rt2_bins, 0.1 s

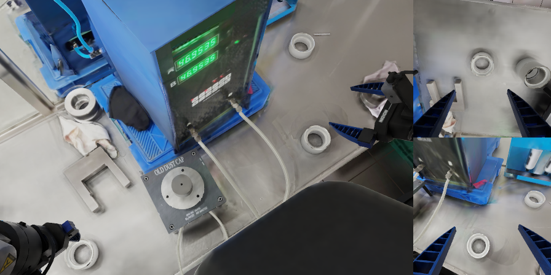R 237 -415 182, 74 32 -59, 39 -92 0, 102. L 306 266 161, 0 1 -100, -15 99 1, 85. Camera 140 17 860, 29 -18 -94, -54 -84 0

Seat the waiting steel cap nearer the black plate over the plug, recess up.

0 128 128 128 128 128 128 0 128 128 128 127 128 123 40
